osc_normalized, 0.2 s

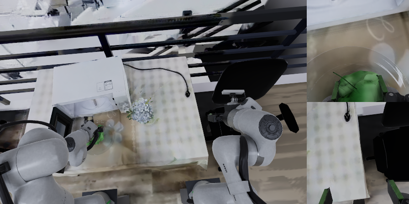R 343 -367 390, 46 1 -89, 1 -100 0, 87. L 453 319 57, 50 -12 -86, -2 -99 13, 58. Camera 68 -40 1167, 44 -2 -90, -9 -100 -2

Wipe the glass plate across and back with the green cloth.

[0.000, 0.000, 0.000, 0.000, 0.000, 0.000, -0.99, 0.000, 0.171, 0.002, 0.002, 0.002, 0.001, 0.59]
